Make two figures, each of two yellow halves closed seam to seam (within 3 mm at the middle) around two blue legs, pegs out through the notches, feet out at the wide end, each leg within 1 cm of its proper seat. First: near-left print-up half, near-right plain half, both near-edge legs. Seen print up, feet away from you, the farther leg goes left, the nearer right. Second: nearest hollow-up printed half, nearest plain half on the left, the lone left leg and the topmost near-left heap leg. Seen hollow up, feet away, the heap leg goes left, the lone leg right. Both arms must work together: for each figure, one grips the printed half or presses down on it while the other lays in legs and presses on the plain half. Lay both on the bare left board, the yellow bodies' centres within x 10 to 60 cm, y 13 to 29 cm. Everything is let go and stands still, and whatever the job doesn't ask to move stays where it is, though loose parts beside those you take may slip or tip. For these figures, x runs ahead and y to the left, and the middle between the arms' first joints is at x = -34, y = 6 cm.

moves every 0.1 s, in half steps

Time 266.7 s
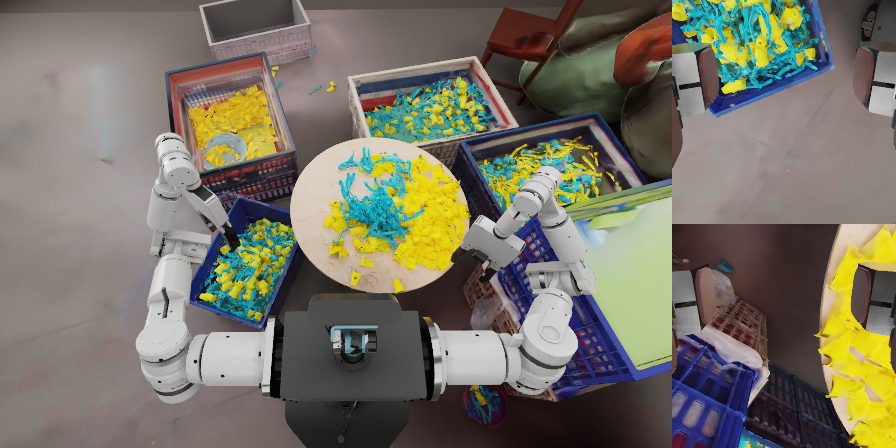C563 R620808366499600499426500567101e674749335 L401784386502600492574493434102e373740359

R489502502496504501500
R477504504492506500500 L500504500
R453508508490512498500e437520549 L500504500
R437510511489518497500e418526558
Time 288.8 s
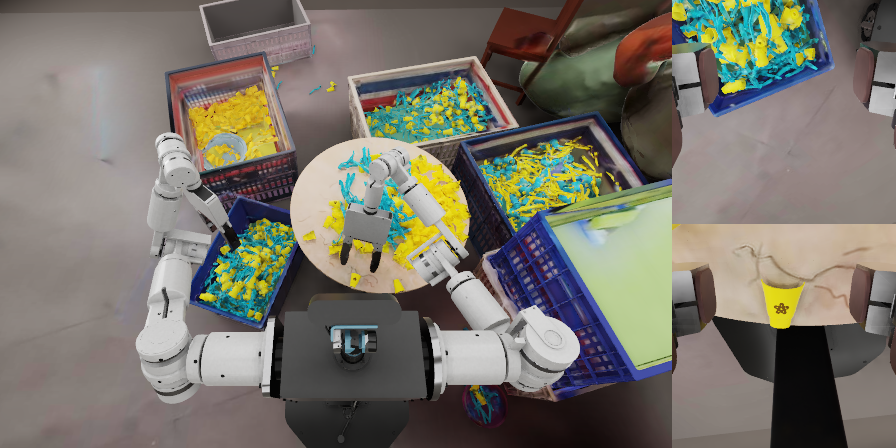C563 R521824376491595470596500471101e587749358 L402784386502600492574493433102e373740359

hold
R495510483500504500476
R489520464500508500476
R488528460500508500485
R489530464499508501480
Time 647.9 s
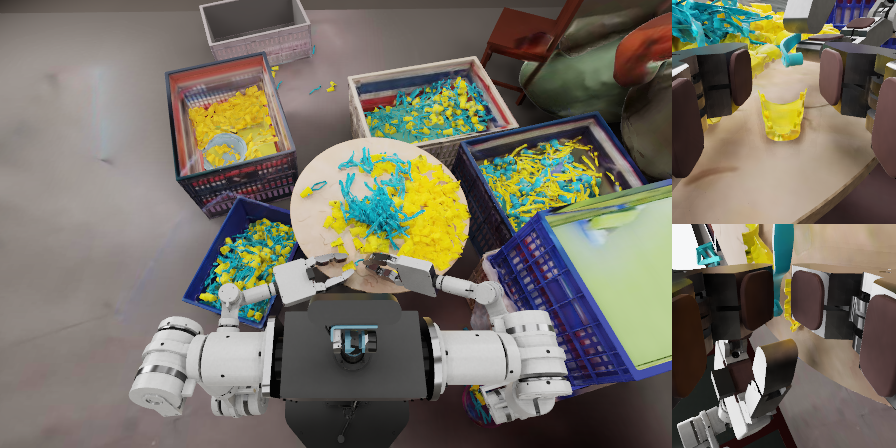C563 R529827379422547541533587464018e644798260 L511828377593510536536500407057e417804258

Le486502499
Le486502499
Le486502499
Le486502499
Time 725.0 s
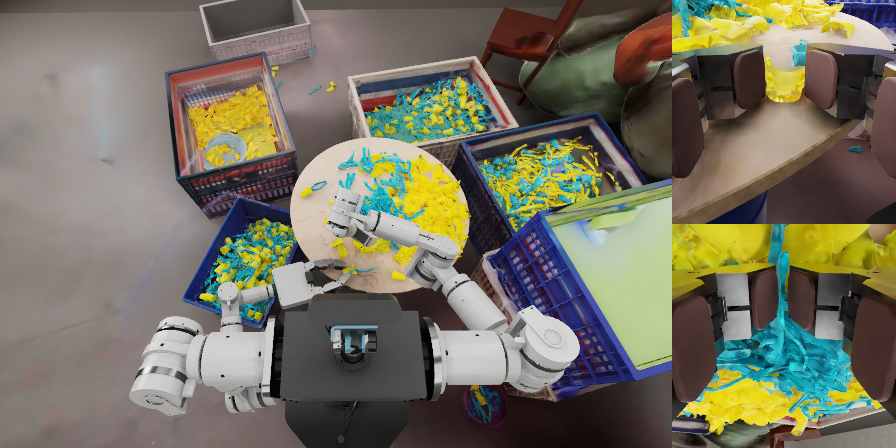C563 R533825414529585543424494565021e578746356 L509835373593516533533500406027e427803260

R501502501
hold
R501504501501498499500
R501504501
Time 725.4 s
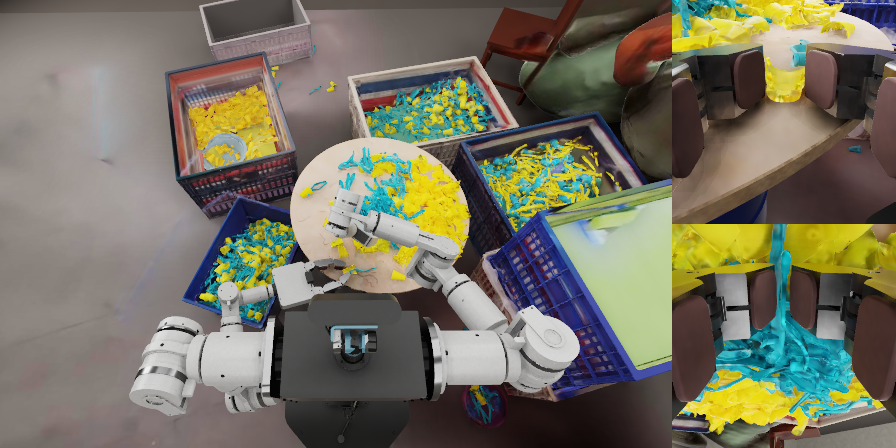C563 R533825414530585543424494565022e578746356 L509835373593516533533500406027e427803260

R504506502
R503504503e505492506
R503504503e505490506
R503502503
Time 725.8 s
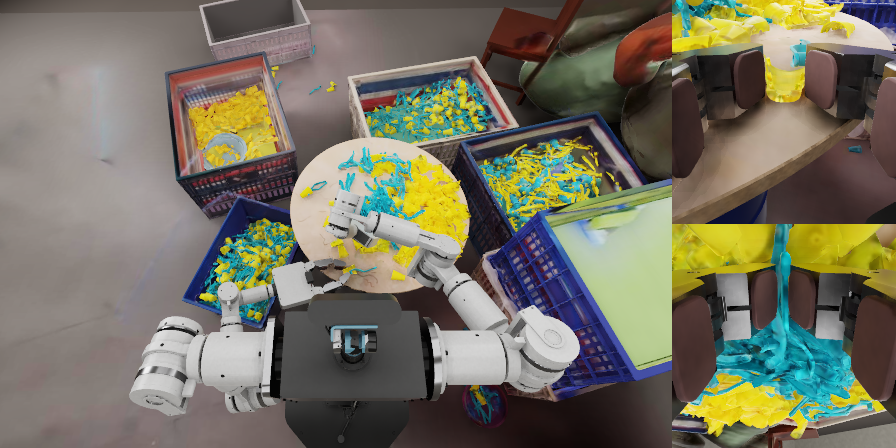C563 R534827414530585543423494564021e579745356 L509835373593516533533500406027e427803260

R501504501
R503504503
R503504503
R501504501
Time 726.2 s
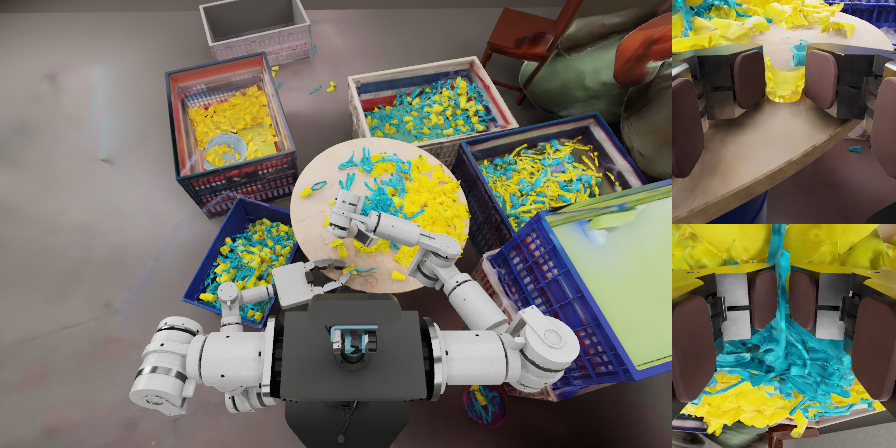C563 R534827415530585544423494564021e579745356 L509835373593516533533500406027e427803260

R500504503
R500504503
R501504501
R503504503
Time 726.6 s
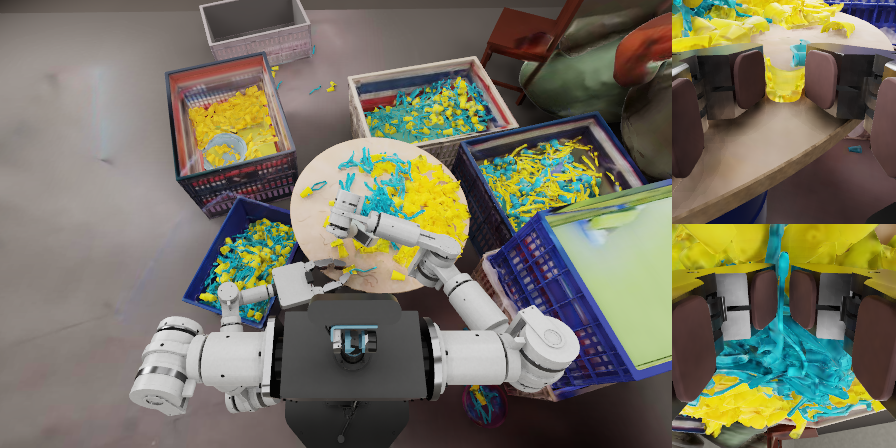C563 R534827415530585544423494564021e579746356 L509835373593516533533500406027e427803260

R500500500
R500500500
R500498500
hold
R499498499
R499496499
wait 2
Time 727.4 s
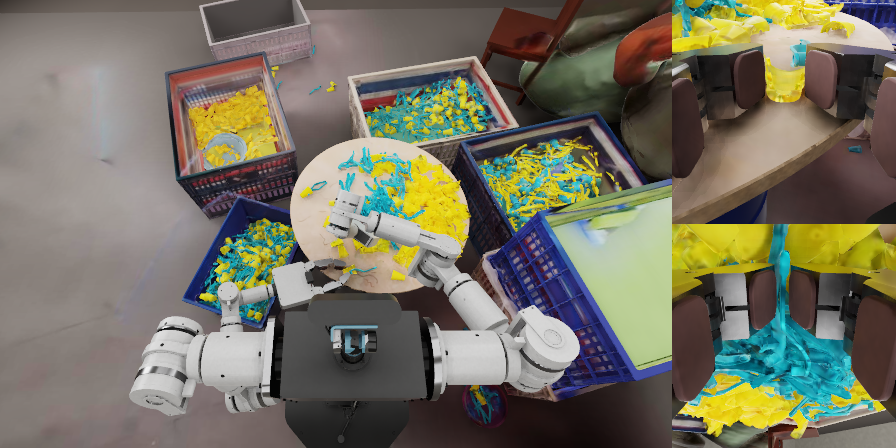C563 R534827415530585544424494564021e579746356 L509835373593516533533500406027e427803260

hold
hold
hold
hold
R501502501
hold
R501504501
R501504501
R501504501
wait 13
R500500500500500500491
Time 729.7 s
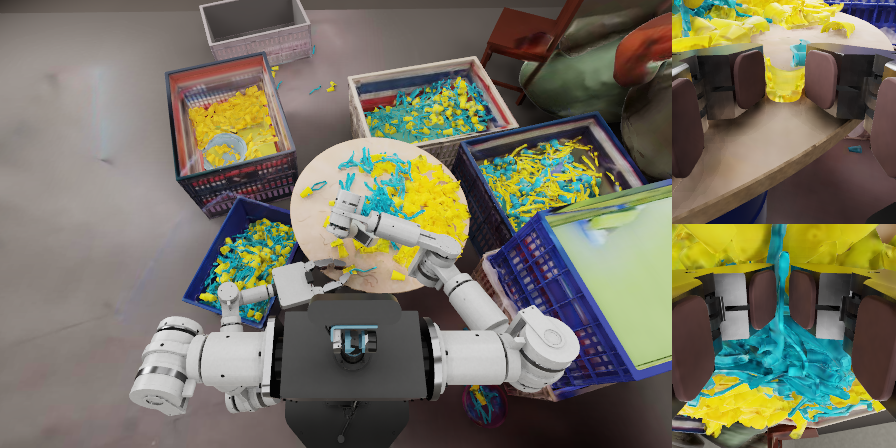C563 R534827415530585544423494564018e579746356 L509835373593516533533500406027e427803260

R500500500499500501491
hold
R501502501
hold
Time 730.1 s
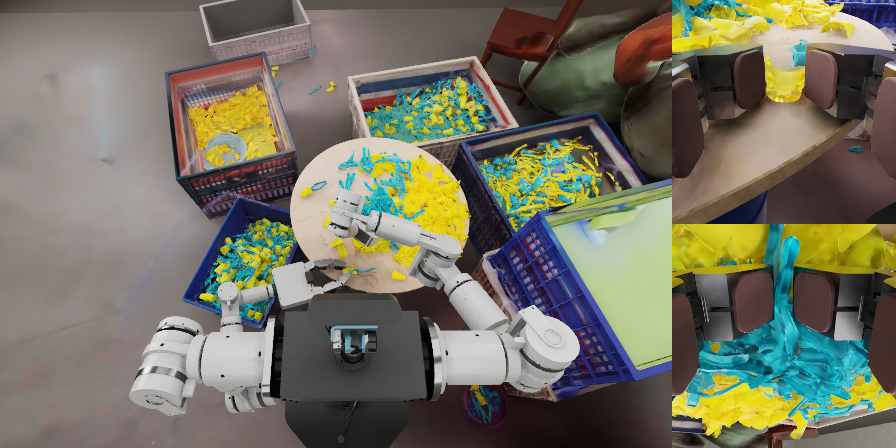C563 R534828416529585544423493564013e580746357 L509835373593516533533500406027e427803260

hold
hold
hold
hold
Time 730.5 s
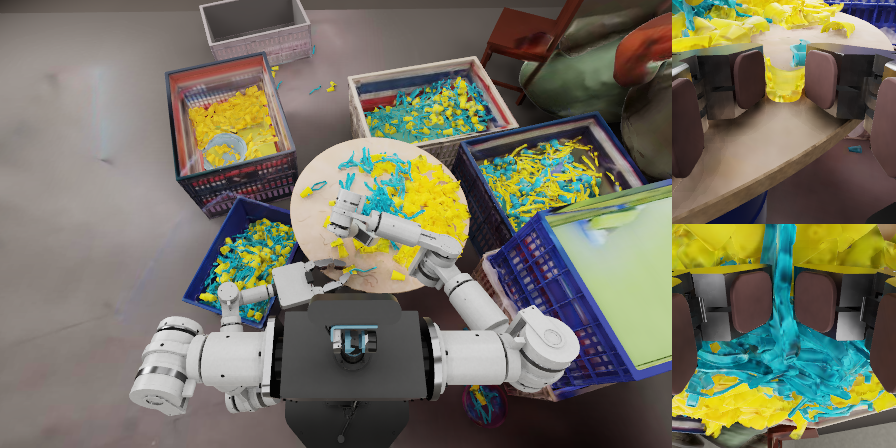C563 R534828416529585544423494564013e580746357 L509835373593516533533500406027e427803260

hold
hold
hold
hold
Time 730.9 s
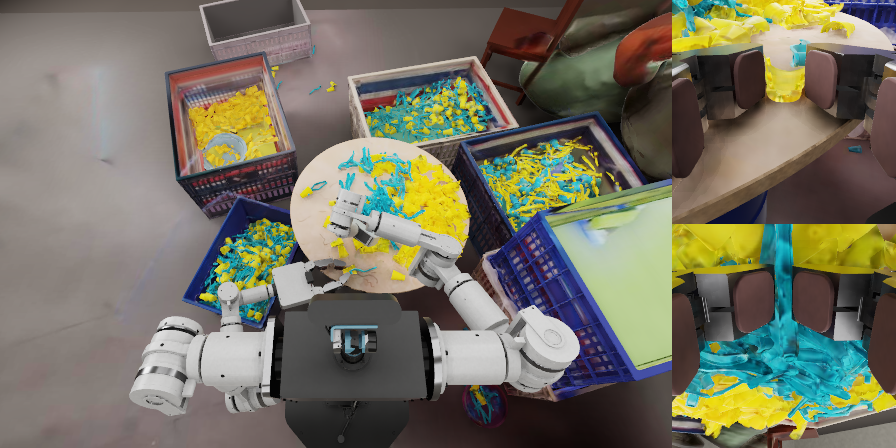C563 R534828416529585544423493564012e580746357 L509835373593516533533500406027e427803260

hold
R500498500
R500496500
R499494499
R497494497
R499492496
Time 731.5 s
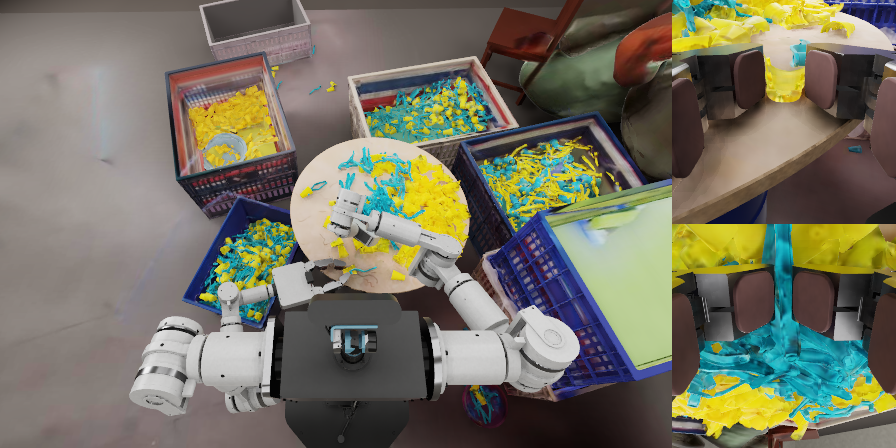C563 R534827415530585543424494564012e580746357 L509835373593516533533500406027e427803260

R499490496
R497486497
R496484496
R497490497
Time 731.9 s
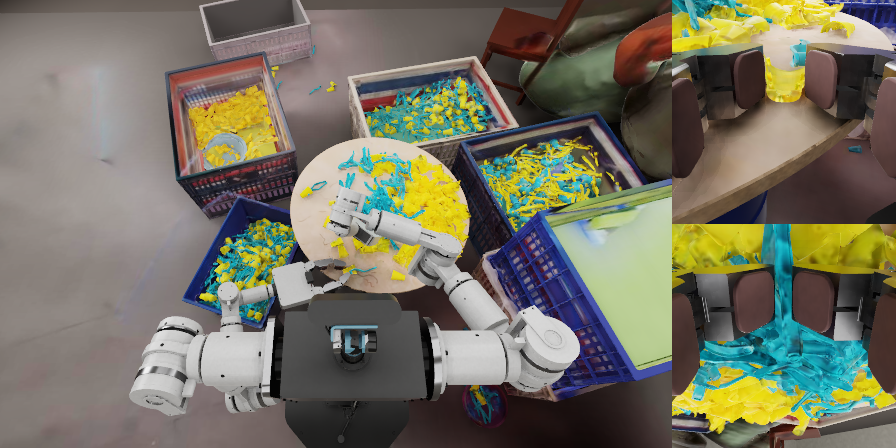C563 R534825415530585543424494564012e580744357 L509835373593516533533500406027e427803260

hold
hold
hold
R497498497
R497496494
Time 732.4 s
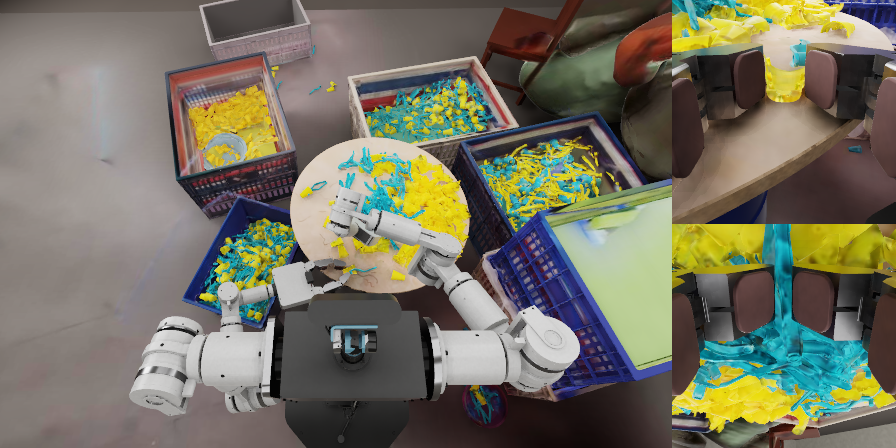C563 R534825414530585543424494564012e579744357 L509835373593516533533500406027e427803260

R496494493 Le471506494
R495494488 Le465506494
R494492484500502500500 Le461506492
R491490481499504501500 Le458508492
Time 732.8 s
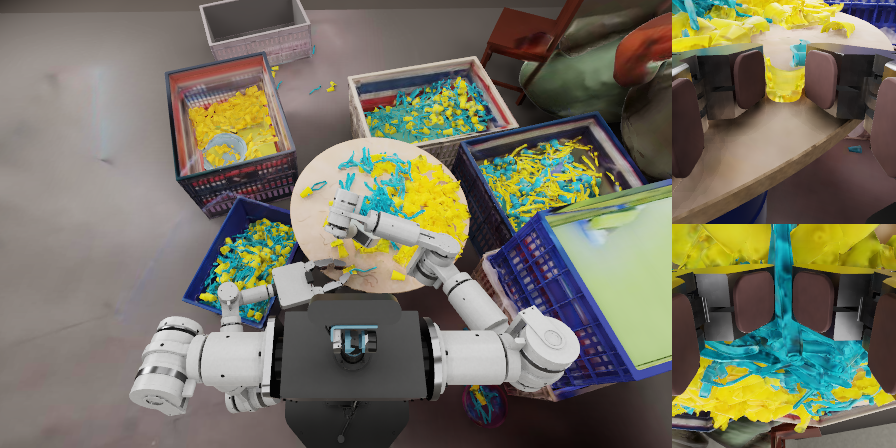C563 R533823411530585543424494565012e578744357 L509835373593516533533500406027e427803260

R489490475495506507500 Le454508491
R487492471494508511500 Le451508490
R487492468491512514500 Le451508490
R486492467489514515500 Le448508490
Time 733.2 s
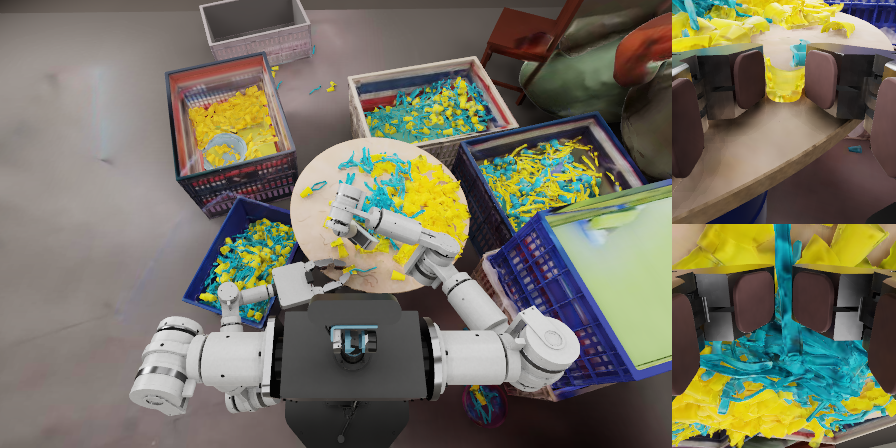C563 R530821406526589537429492569012e578743357 L509835373593516533533500406027e427803260

R489496470491526519500 Le447510489
R493500474492538521500 Le444510489
R496500477492546524500 Le444510489
R497500479492550524500 Le441510488
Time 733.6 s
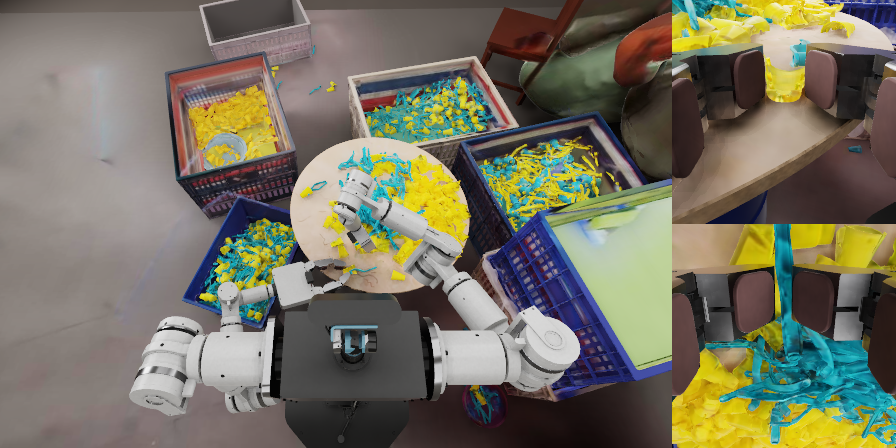C563 R528820400519595524455486588012e580744357 L509835373593516533533500406027e427803260

R498502480492552524500 Le441510488
R498504480492552524500 Le441510488
R499504484495554521500 Le440510487
R499502487495556518500 Le438510488
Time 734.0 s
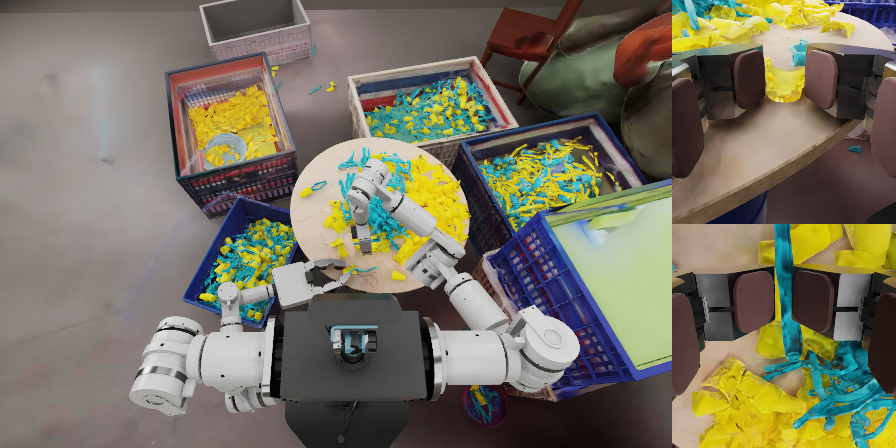C563 R528821396511599513497487599012e583748357 L509835373593516533533500406027e427803260

R499502490495556515500 Le438510488
R500502494496558514500 Le438510488
R499502496496558514500 Le438510488
R500502497495556512500e521506505 Le437510487
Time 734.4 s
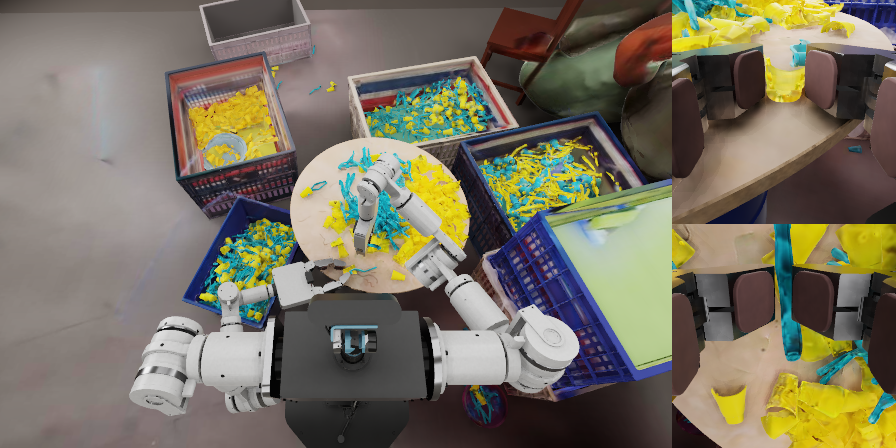C563 R527821394504600507540492591012e585751357 L509835373593516533533500406027e427803260

R502502496497558511500e524504505 Le437510487
R504502499497558511500 Le435510488
R500502497496556514500 Le435510488
R499502496496558514500 Le435510488
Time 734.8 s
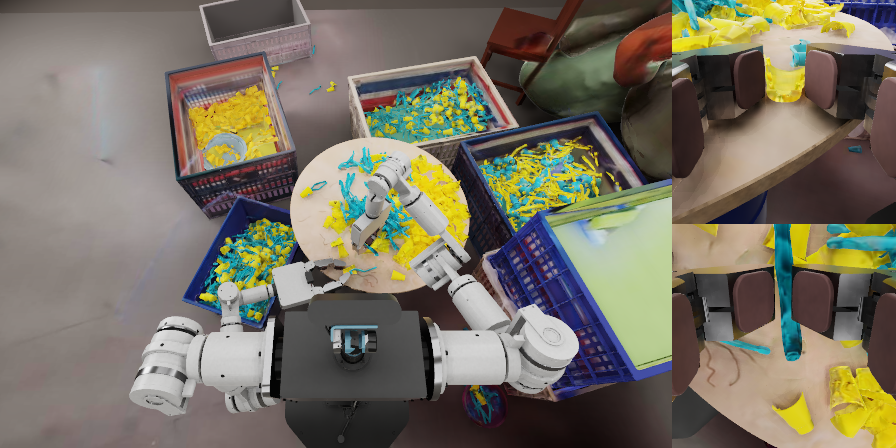C563 R528822394498600504576499565012e590754357 L509835373593516533533500406027e427803260

R502502496496558514500 Le435510488
R500504497496556517500e536528495 Le435510488
R500504497495556518500e544532492 L500500500500500500510e435510488
R506504500495556518500 L500500500500500500510e438510488
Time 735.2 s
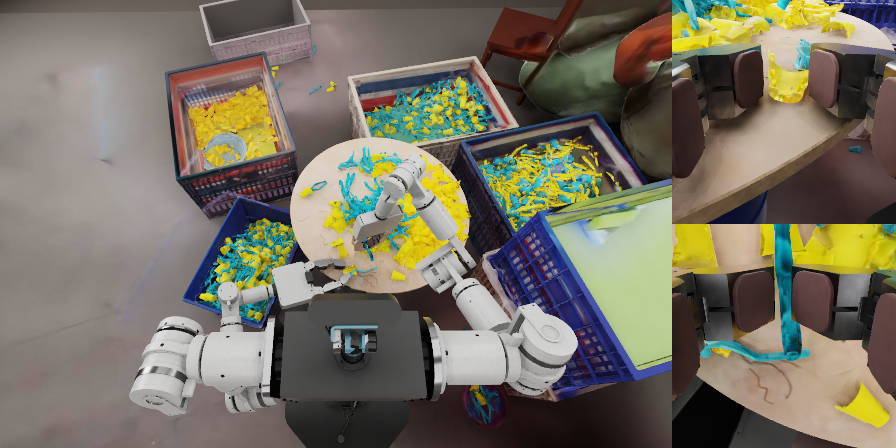C563 R528822393487599504596511527012e596761355 L509834373593516533533500406035e427803260

R501502499496556520500 L500500500500500500508e438510488
R499504499498556521500 L499500499500500500506e438510488
R499504499498554521500e542546472 L496500498500500500509e438510488
R501504499495554521500e545542473 L493508490500502503507
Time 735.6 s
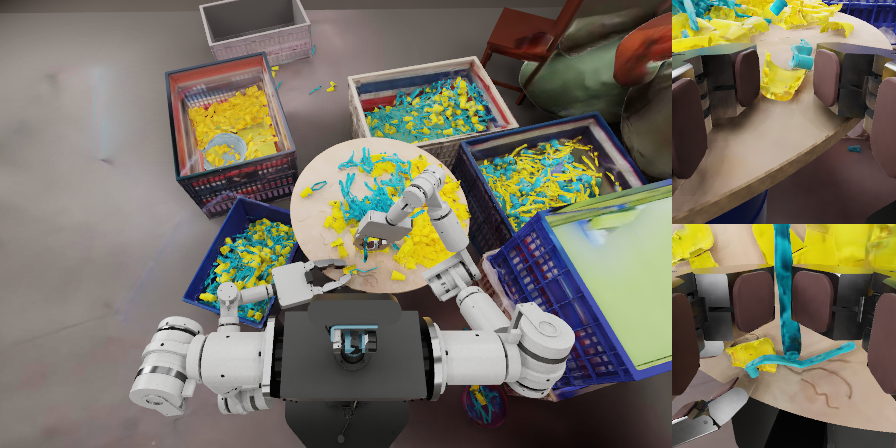C563 R527822393476597509596525489012e602770350 L509834373593516532532501405045e422804259

R506504500496550520500 L494498500500500500518
R501502499498544521500 L494494503499498499514e503500503
R500504497502530526500 L494494503500498500506e503500503
R500504497503518527500e564554442 L496494504
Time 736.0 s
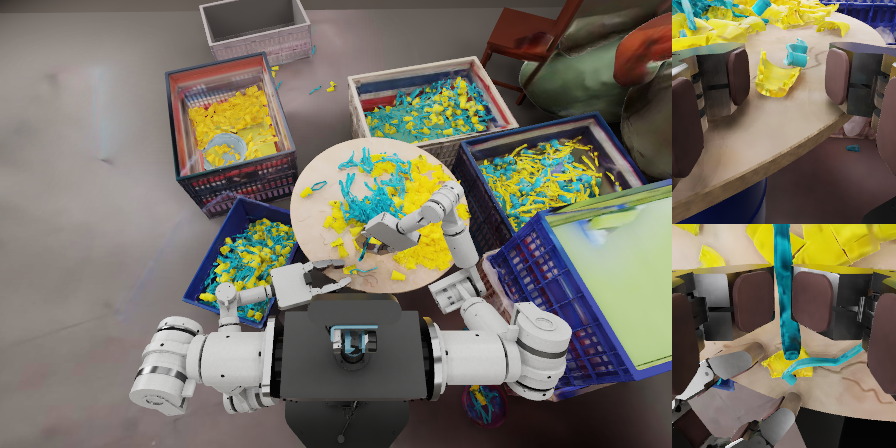C563 R527822393462591517581542460012e610783338 L508834371593516532532501405063e425803260

R504506496506512530500e573556432 L497490506499500499500e466506498
R508508500510510529500 L495486507500500497500e421514490
R507510496510510529500 L496490496501504499500
R504508496511510527500 L496488498500502497500
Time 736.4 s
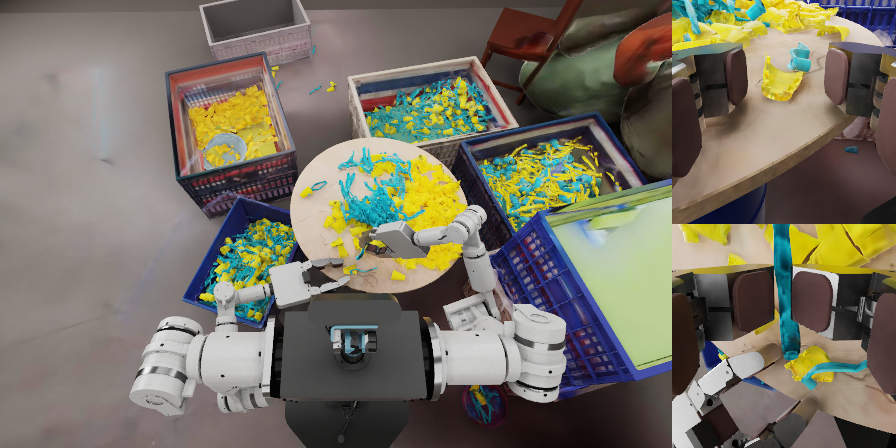C563 R527823394446580526569560458012e621794323 L507833372594515531531500405064e421804260

R507508493509504527500 L497480503503500494500e447504492
R506508492506500527500 L500476503503498494500e450504489
R507510493501496528500 L500482500502500496496
R506508495501492528500 L501480504499498496494
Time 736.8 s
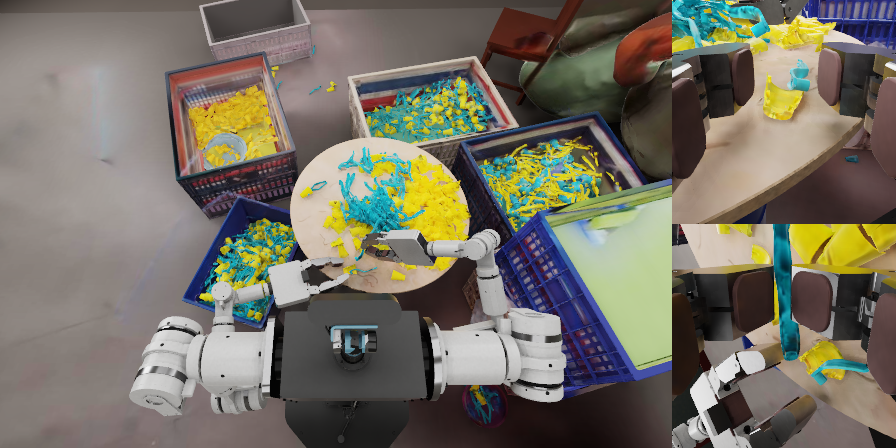C563 R527822393429563530553577464012e628802299 L507829372594511531531501405055e416804260

R509508498506496527500 L504484513
R507508496511500527500 L504486523500496497500e476502500
R505510493514508522500 L504488526e455504498
R505510493516516518500 L506494519501498499500
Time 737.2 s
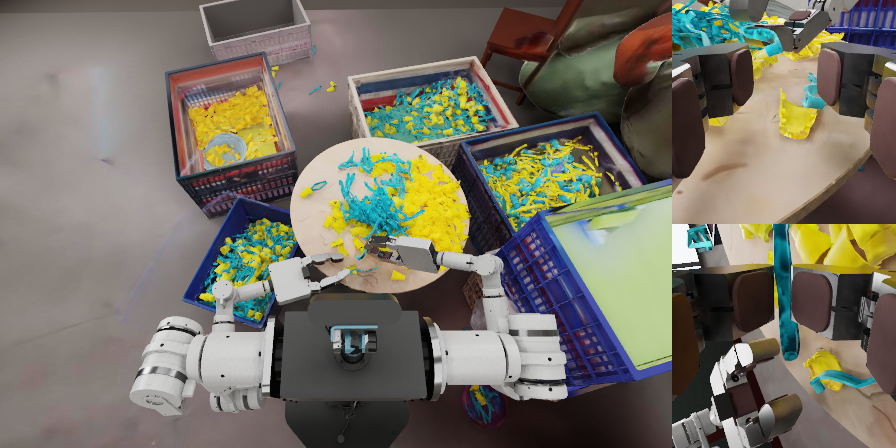C563 R529824394420547537538588471012e627805279 L507826376594510533533501406056e415805261

R501506489516520512500 L506494519
R501508489515524508500 L506494519500496497500e472502501
R499504490514524504500 L503494516e463502498
R499504490508522500500 L502498509
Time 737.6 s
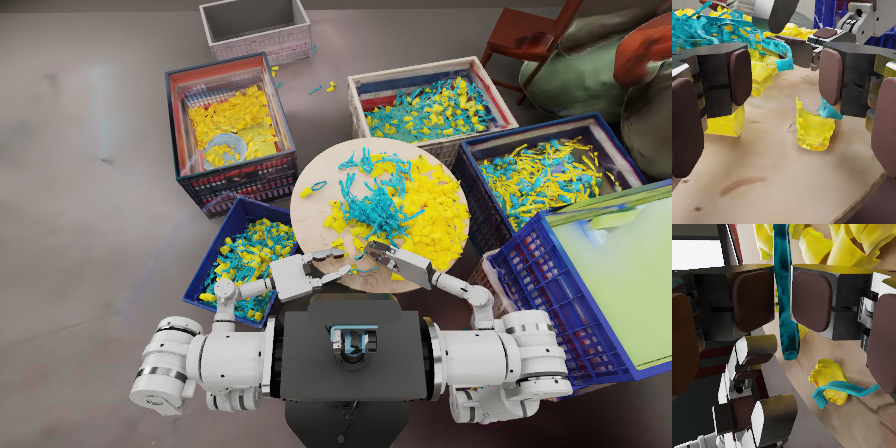C563 R529824392426538555530593477012e617803254 L508825379593509535535501406056e412805261

R498502491504516499500 L503498503
R496500493503512497500
R499500496501506499500e504490478 Le472500496
Re517498495 Le472500496
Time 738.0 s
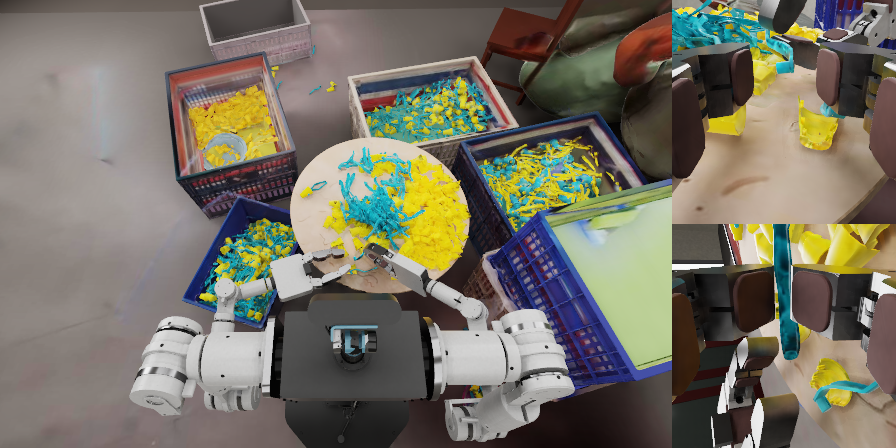C563 R528825391430537561529593476012e612800244 L508825380593509535535501406054e410805262

hold
hold
hold
hold
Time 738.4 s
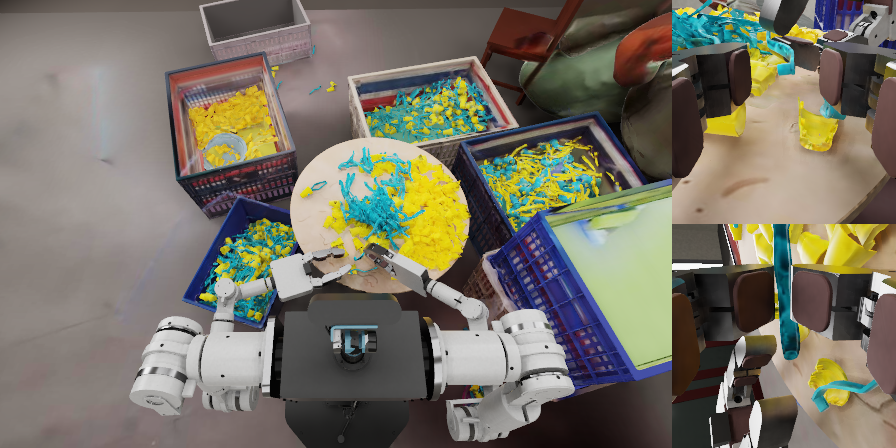C563 R529825391430537561529593476012e613800244 L509825380593509535535501406058e409805262

hold
hold
hold
hold
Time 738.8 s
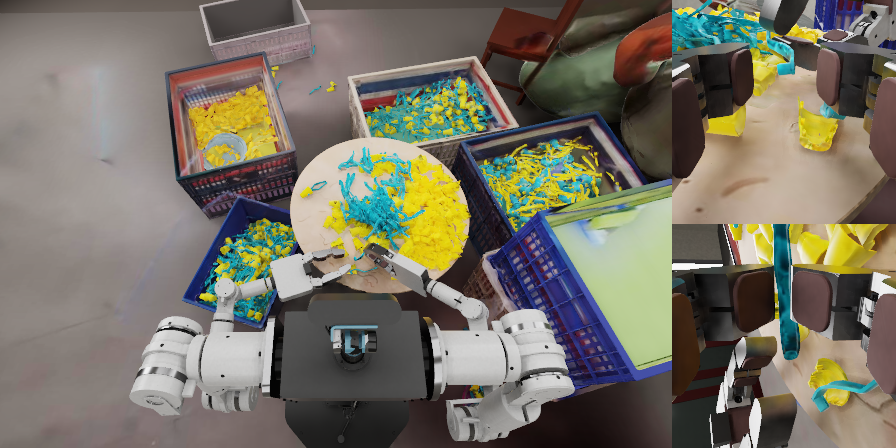C563 R529825391430537561529593476012e613800244 L509825380593509535535501406054e408805262

hold
hold
hold
hold
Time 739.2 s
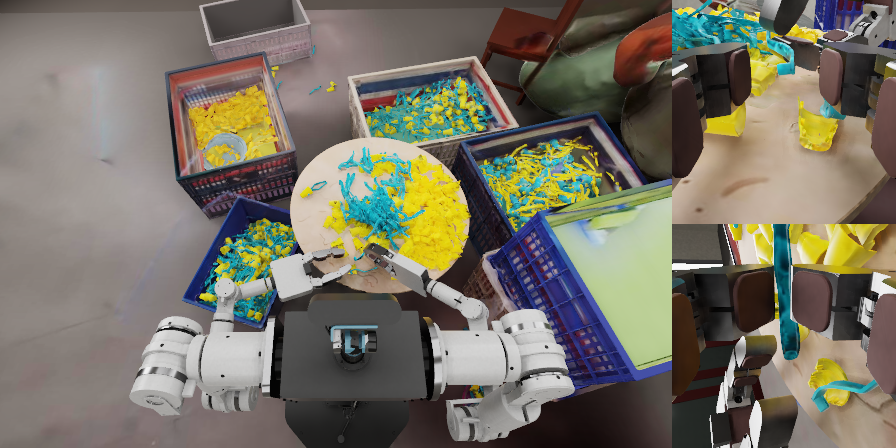C563 R529825391430537561529593476012e613800244 L509825380593509535535501406057e408805262

hold
hold
hold
hold
